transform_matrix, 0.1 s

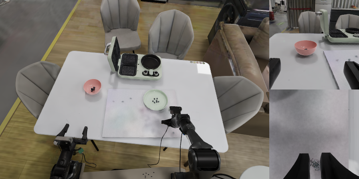R 310 -259 73, 27 2 -96, 3 -100 -1, 12. L 183 288 193, 100 -3 -7, -3 -100 -2, 84. Camera -99 -29 1029, 56 3 -83, 9 -100 3
right matrix: 0.962 0.030 0.272 0.310 0.026 -0.999 0.019 -0.259 0.273 -0.011 -0.962 0.073; gripper: 0.012
left matrix: 0.071 -0.029 0.997 0.183 -0.022 -0.999 -0.027 0.288 0.997 -0.020 -0.072 0.193; gripper: 0.084

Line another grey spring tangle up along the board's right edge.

right matrix: 0.961 0.037 0.275 0.312 0.036 -0.999 0.009 -0.281 0.276 0.001 -0.961 0.047; gripper: 0.008
